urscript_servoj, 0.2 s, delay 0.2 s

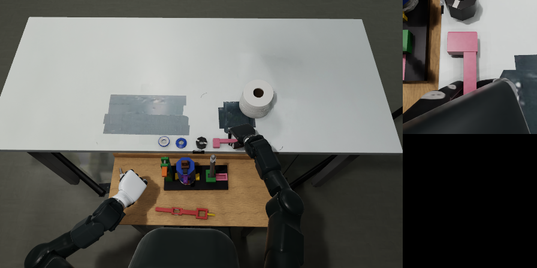R joints -62 -21 49 56 -31 -7 19, 606 -127 5, -1 50 -86, 100 4 0, 15, tips -18 96 192, -10 128 185, -19 101 133, -40 110 125, -61 122 120. L joints -25 49 -36 -37 71 7 -56, 370 222 57, 0 0 -100, 78 -62 0, 33, tips 61 91 162, 53 158 157, 50 112 118, 72 114 107, 94 120 97. Camera 77 -37 1145, 44 2 -90, 5 -100 0
servoj([-1.0905, -0.3599, 0.8506, 0.9776, -0.5446, -0.1229, 0.3403]) # right
rq_move(215) # right
set_thumb([-0.018, 0.096, 0.192]) # right
set_index([-0.010, 0.128, 0.185]) # right
set_middle([-0.019, 0.101, 0.133]) # right
set_ring([-0.040, 0.110, 0.125]) # right
set_little([-0.061, 0.122, 0.120]) # right
servoj([-0.4426, 0.8583, -0.6261, -0.6510, 1.2447, 0.1206, -0.9766]) # left
rq_move(170) # left
set_thumb([0.061, 0.091, 0.162]) # left
set_index([0.053, 0.158, 0.157]) # left
set_middle([0.050, 0.112, 0.118]) # left
set_ring([0.072, 0.114, 0.107]) # left
set_little([0.094, 0.120, 0.097]) # left

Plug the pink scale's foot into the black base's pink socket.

servoj([-1.0920, -0.3821, 0.8396, 0.9262, -0.5344, -0.1020, 0.3777]) # right
rq_move(255) # right
servoj([-0.4457, 0.8856, -0.6033, -0.6348, 1.1421, 0.1091, -0.9133]) # left
rq_move(157) # left
